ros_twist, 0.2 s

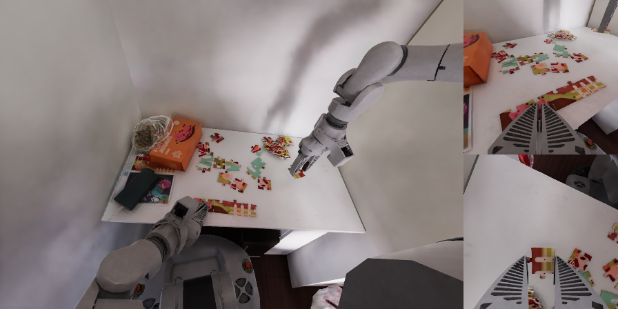R 371 -394 87, -1 0 -100, -23 97 0, 51. L 302 -35 18, 59 -50 -64, -65 -76 0, 5. Base. Head -14 52. Camera 53 9 625, 59 -23 -77, -19 -97 15

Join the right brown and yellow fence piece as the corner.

right_twist: {linear: {x: 0.007, y: 0.005, z: 0.004}, angular: {x: 0.01, y: -0.02, z: 0.00}}
right_gripper: {position: 0.048}
left_twist: {linear: {x: 0.000, y: 0.000, z: 0.000}, angular: {x: 0.00, y: 0.00, z: 0.00}}
left_gripper: {position: 0.006}
cmd_vel: {linear: {x: 0.000, y: 0.000}, angular: {z: 0.00}}
head: {pan: 0.00, tilt: 0.00}
